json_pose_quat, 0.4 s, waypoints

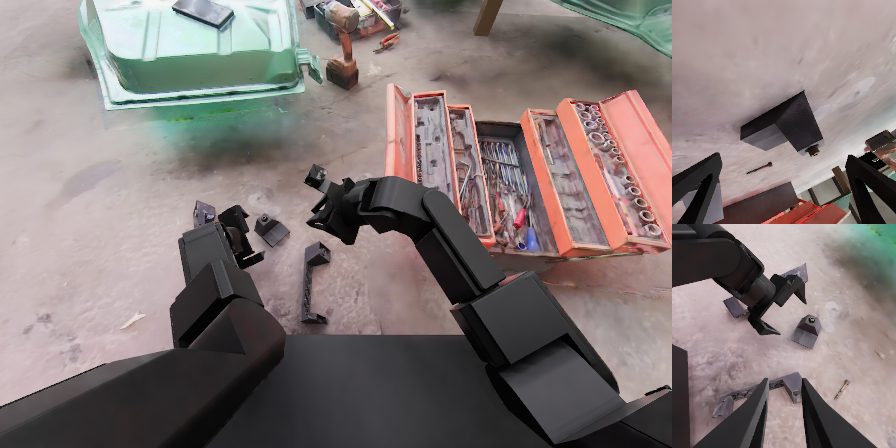R 510 67 271, 23 73 -65, 95 -30 0, 25. L 577 243 68, 54 -26 -80, 81 43 41, 99. Base. Camera 219 27 758, 49 0 -87, 0 -100 0
{"right": {"position": [0.510, 0.067, 0.271], "rotation": [0.247, -0.733, -0.535, -0.339], "gripper": 0.025}, "left": {"position": [0.577, 0.243, 0.068], "rotation": [0.316, 0.534, 0.783, 0.046], "gripper": 0.099}, "base": [0.000, 0.000, 0.000]}

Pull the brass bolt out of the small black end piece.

{"right": {"position": [0.510, 0.067, 0.270]}, "left": {"position": [0.586, 0.231, 0.052], "rotation": [0.319, 0.397, 0.860, -0.004]}}
